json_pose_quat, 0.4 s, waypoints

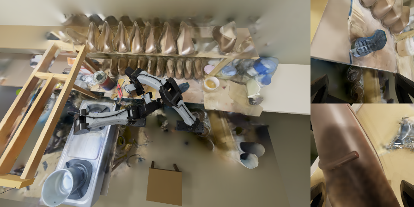R 265 235 34, -1 31 -95, 79 59 18, 98. L 160 30 91, 69 -50 -52, 6 -67 74, 87. Camera -63 12 718, 30 7 -95, 10 -99 -4
{"right": {"position": [0.265, 0.235, 0.034], "rotation": [0.074, -0.433, -0.888, -0.138], "gripper": 0.098}, "left": {"position": [0.160, 0.030, 0.091], "rotation": [0.363, 0.853, 0.176, 0.332], "gripper": 0.087}}

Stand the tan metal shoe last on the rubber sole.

{"right": {"rotation": [0.075, -0.433, -0.888, -0.136], "gripper": 0.040}, "left": {"rotation": [0.364, 0.852, 0.176, 0.332], "gripper": 0.088}}
